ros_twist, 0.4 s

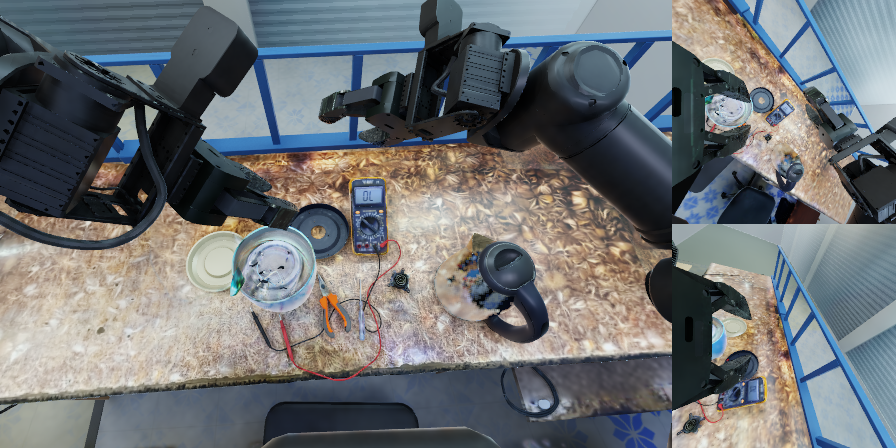R 559 14 331, 41 55 -73, 7 -81 -58, 72. L 394 98 374, 37 -38 -85, -68 -73 3, 45. Camera 160 19 747, 47 0 -88, 1 -100 0

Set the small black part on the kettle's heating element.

right_twist: {linear: {x: 0.003, y: -0.001, z: 0.003}, angular: {x: 0.00, y: 0.00, z: 0.00}}
right_gripper: {position: 0.072}
left_twist: {linear: {x: 0.000, y: 0.000, z: 0.002}, angular: {x: 0.00, y: 0.00, z: -0.02}}
left_gripper: {position: 0.046}
